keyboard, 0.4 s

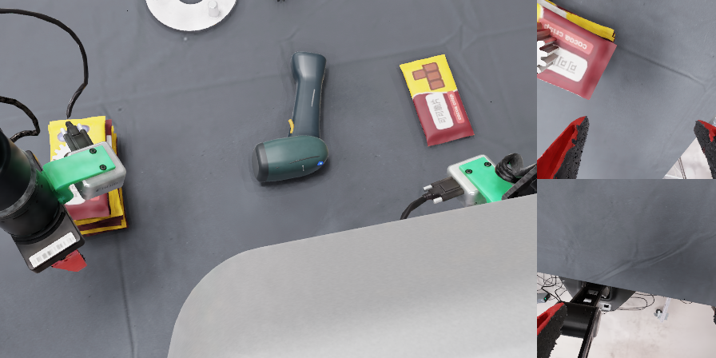R 218 609 82, -1 100 -9, 93 4 36, 98. L -216 611 120, 4 99 -10, 56 -10 -82, 73. Camera 785, 0 96 28, 100 0 0

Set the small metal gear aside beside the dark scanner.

L> a20 f2 w75 i4 e25 x1
